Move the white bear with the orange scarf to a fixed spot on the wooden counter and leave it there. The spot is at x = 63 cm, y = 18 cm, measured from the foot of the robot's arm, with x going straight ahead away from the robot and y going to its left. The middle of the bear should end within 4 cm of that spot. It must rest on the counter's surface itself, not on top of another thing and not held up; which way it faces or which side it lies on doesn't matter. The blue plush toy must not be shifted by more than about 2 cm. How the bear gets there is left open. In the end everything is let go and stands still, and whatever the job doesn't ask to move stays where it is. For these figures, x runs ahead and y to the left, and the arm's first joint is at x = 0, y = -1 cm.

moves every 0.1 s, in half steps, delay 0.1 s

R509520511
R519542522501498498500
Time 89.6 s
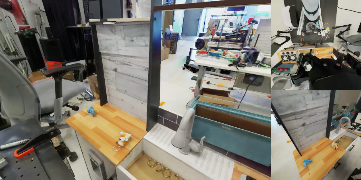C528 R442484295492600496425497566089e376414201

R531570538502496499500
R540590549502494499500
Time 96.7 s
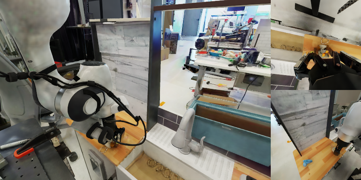C528 R472616346502600504409500542058e446453298

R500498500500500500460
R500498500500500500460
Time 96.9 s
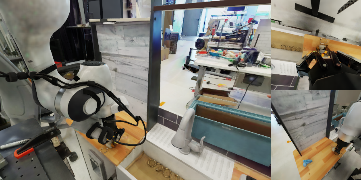C528 R472616346502600504409500542041e446453298

R500498500500500500461
R500498500500500500461
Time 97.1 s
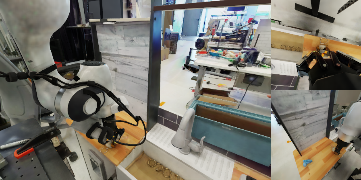C528 R472616346502600504409500542040e446453298

R500498500500500500461
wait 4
R500478500
R500458500
R503438513
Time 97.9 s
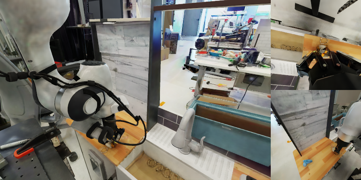C528 R473616346502600504409500542039e446453298

R504424524
R505436535
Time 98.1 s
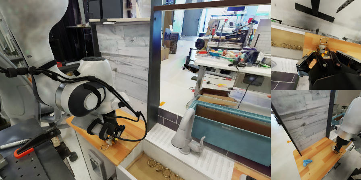C528 R473613347502600504409500542039e445451297

R506454539
R503478528
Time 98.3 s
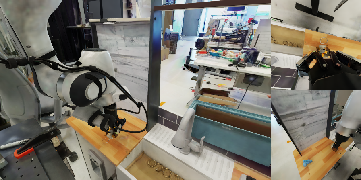C528 R474607351502600504409500541039e444447295

R502496515
R500504506
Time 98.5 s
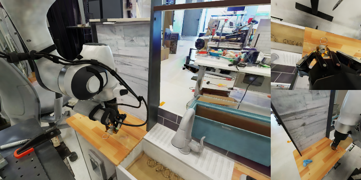C528 R474604353501600504409500541039e443446295

R501506502
R501506502
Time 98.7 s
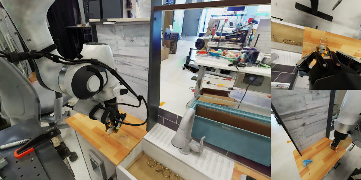C528 R474604353501600504409500541039e443446295

R503506503
R503506503
R503506503
R503506503
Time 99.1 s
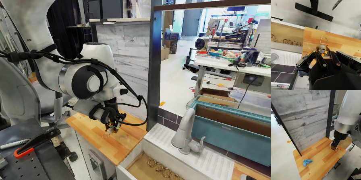C528 R474604353501600504409500542039e443446295

R504506501
R504504499
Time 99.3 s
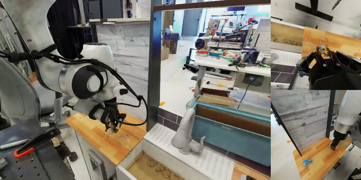C528 R474605354501600504409500542039e443446295

R502502499
hold
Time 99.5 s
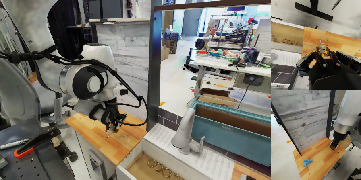C528 R474605354501600504409500542039e443446296

hold
hold
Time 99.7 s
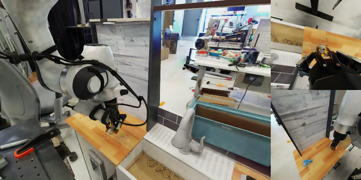C528 R474605354502600504409500542039e443446296

hold
R506498522500506500490
R511498543502510499490
R518500569502520499490
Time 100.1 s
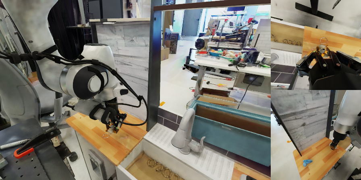C528 R474605354502600504409500542039e443447296

R519502586502526499490
R523510598502530499490
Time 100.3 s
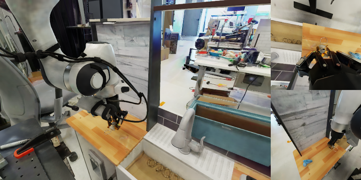C528 R476604360503600505412500548039e442448297

R525518603503530497490
R523538588502522499490
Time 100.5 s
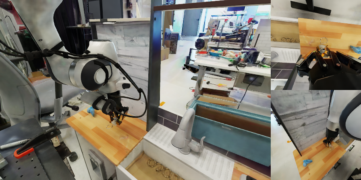C528 R477603367503600505416500554039e440450299

R522556570502514499490
R519566545500508500490
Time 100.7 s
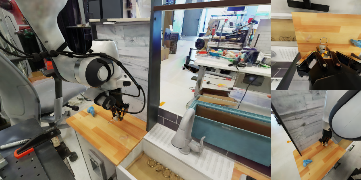C528 R478604372504600506419500558039e439453302

R518568526
R515558513
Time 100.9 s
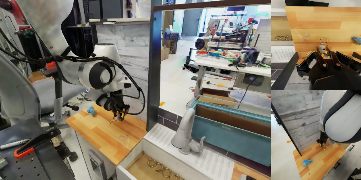C528 R479609377505600506420500560039e439460304

R512544508
R511526505
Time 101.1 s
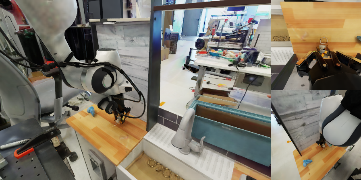C528 R479613377505600506420500560039e439464305

R509514505
R507506504
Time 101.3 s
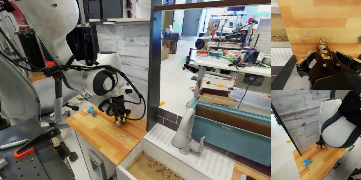C528 R479615378505600505420500560039e440466305

R506502502
R504502499
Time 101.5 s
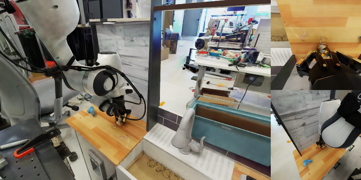C528 R480616378505600506420500560039e440466305

R505502497
R505504497
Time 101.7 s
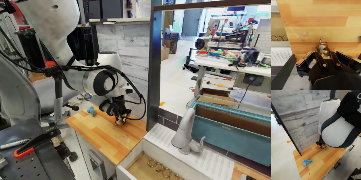C528 R480615378505600506420500561039e440466305

R502502499
hold
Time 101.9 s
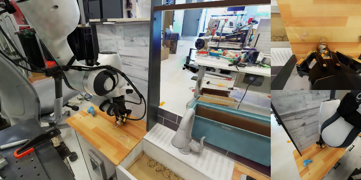C528 R480616378505600506421500561039e440466306

hold
hold
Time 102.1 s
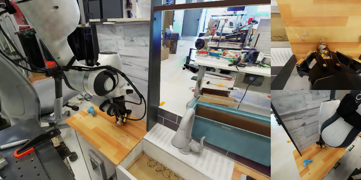C528 R480616378505600505421500561039e440467306

hold
R500500500502500501522
R500500500502500501522
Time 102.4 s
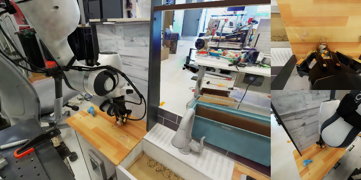C528 R480616378505600505421500561039e440467306

R500500500502500501522
R498498499502500501515
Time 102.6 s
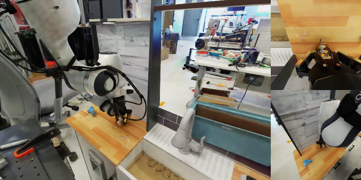C528 R481616378505600505421500561050e440467305

R496484499502500501534
R494470498500500500528
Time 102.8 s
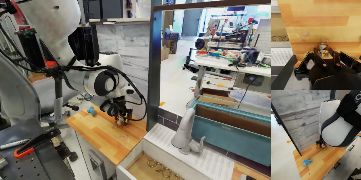C528 R481616378505600505421500561062e440467305

R490446493500500500525
R487426488500500500516
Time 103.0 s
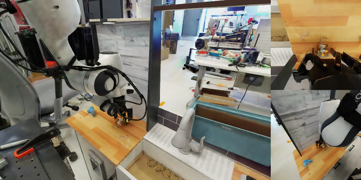C528 R481615378505600506421500561077e440466305

R475410472500500500508
R464400459
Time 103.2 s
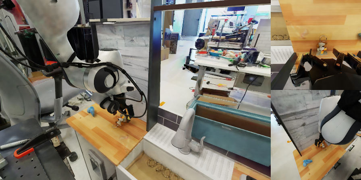C528 R481611379505600507421500561089e440463305

R452406447
R448412442
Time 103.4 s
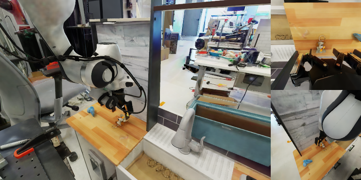C528 R480607378505600507421500561089e439459304

R449428444
R454438448
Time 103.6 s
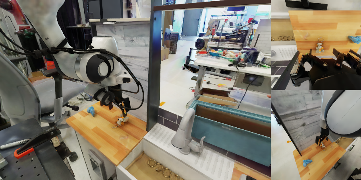C528 R477600375504600506421499561089e437452302

R468456460
R479468471
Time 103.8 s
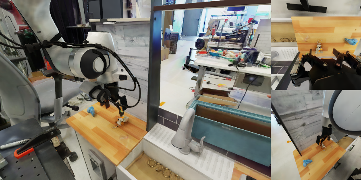C528 R474597373503600505421499561089e436447300

R489478480
R494484486
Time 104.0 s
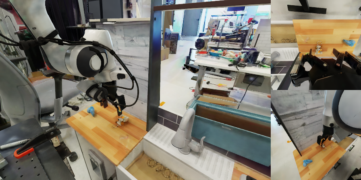C528 R473596371503600505421499561089e435445299

R495486488
R494486490
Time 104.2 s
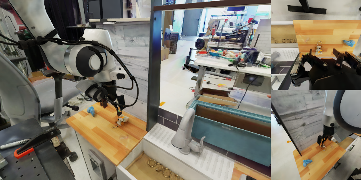C528 R472595371503600505421499561089e435445299

R496486491
R498488493
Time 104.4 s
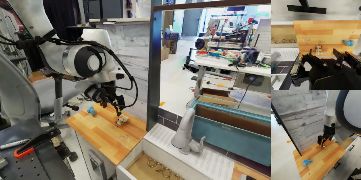C528 R472595370504600506421500561089e435444299

R499492496
hold
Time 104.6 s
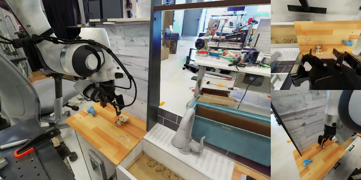C528 R472594370505600506421500561089e434443298

hold
R502504501
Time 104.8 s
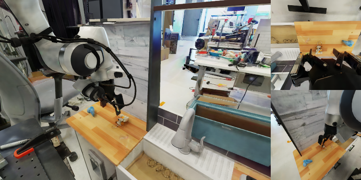C528 R472593369505600506421500561089e434442298

R501504502
R501504502
R501504502
R501504502
R501504502
R501504502
R501504502
R501504502
R501504502
R501504502
R501504502
R501504504
R501502504
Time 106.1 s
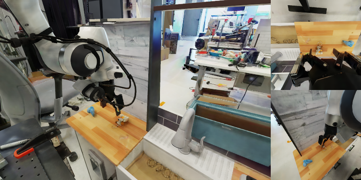C528 R472594369505600506421500562089e434442298

R503502505
R501500504
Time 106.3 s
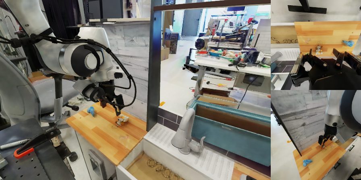C528 R472594369505600506421500562089e434443298

hold
hold
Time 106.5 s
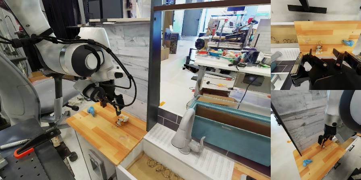C528 R472594369505600506421500561089e434443298

done
